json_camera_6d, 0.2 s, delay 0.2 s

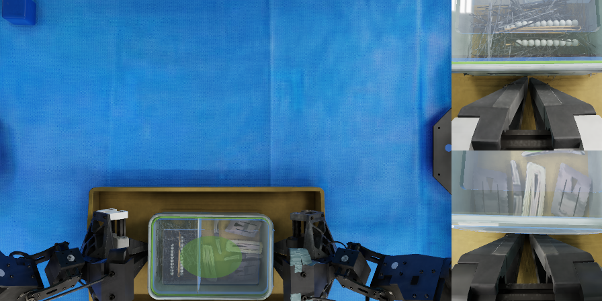R 78 174 681, -69 2 72, -3 -100 0, 0. L -130 169 677, 66 -1 75, 0 100 2, 0. Camera 699, 2 0 -100
{"right": {"position": [0.078, 0.174, 0.681], "rotation": [-0.722, 0.020, -0.692, -0.025, -1.000, -0.002], "gripper": 0.000}, "left": {"position": [-0.130, 0.169, 0.677], "rotation": [0.751, 0.010, -0.660, 0.001, 1.000, 0.016], "gripper": 0.000}}

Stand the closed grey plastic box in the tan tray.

{"right": {"position": [0.088, 0.172, 0.650], "rotation": [-0.648, 0.004, -0.761, -0.008, -1.000, 0.001], "gripper": 0.000}, "left": {"position": [-0.140, 0.167, 0.647], "rotation": [0.681, -0.003, -0.732, 0.015, 1.000, 0.010], "gripper": 0.000}}
